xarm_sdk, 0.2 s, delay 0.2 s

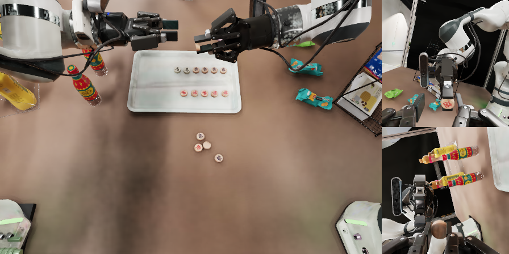R 410 -34 286, -10 98 -19, -23 -20 -95, 24. L 428 33 312, 1 -100 0, -97 -1 26, 49. Camera 0 0 700, 41 -2 -91, 0 -100 2
right.set_servo_cartesian([410.1, -33.8, 286.1, -101.0, 14.0, 3.3])
right.set_gripper_position(230)
left.set_servo_cartesian([428.2, 33.1, 311.7, 90.0, -75.1, 0.8])
left.set_gripper_position(477)

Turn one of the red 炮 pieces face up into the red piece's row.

right.set_servo_cartesian([425.2, -21.2, 308.0, -91.8, 14.6, 0.8])
right.set_gripper_position(0)
left.set_servo_cartesian([425.7, 33.6, 312.8, 91.0, -75.1, -0.2])
left.set_gripper_position(478)
